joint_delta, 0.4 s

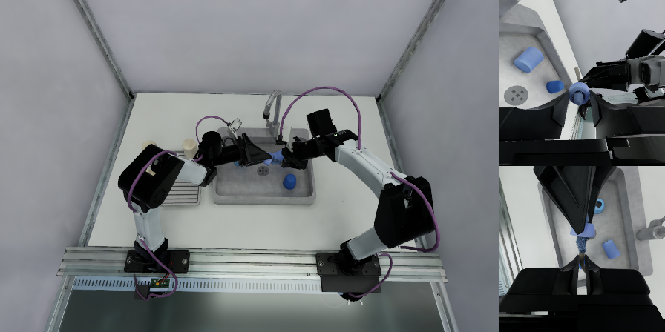R joints 21 88 64 -35 -39 -48, 300 -100 148, 16 73 -67, 98 -19 2, 11. L joints -30 109 45 59 41 -65, 319 -38 157, 32 -95 -6, -33 -17 93, 43. Camera -169 15 931, 50 0 -86, 1 -100 1

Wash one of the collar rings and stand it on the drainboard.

R491472466498501502489 L499500500498496501457
